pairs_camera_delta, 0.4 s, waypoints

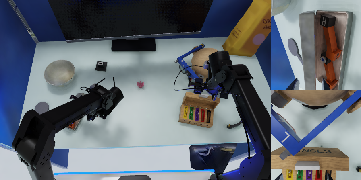R 282 7 787, 6 20 98, 98 17 -9, 53. L -233 78 834, -67 8 74, 64 57 51, 30. Camera 864, 0 -46 -89

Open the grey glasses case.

R: position x=+0 y=+0 z=+0 rotation rx=+0.0 ry=+0.0 rz=+0.1 grip=+1 | L: position x=-24 y=+4 z=+23 rotation rx=-0.5 ry=-0.5 rz=+0.3 grip=-1
